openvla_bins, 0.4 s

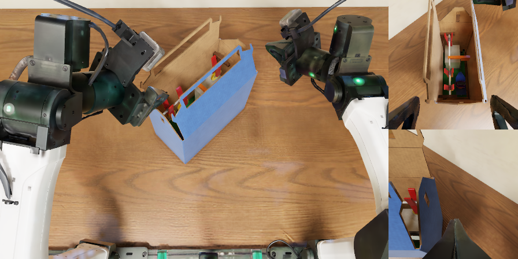R 169 -180 718, -62 -43 66, 71 -67 22, 0. L -81 -80 571, 53 -21 82, 69 68 -26, 72. Camera 883, 0 -32 -95

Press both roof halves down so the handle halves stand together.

127 128 127 128 128 128 0 128 128 128 128 128 128 197
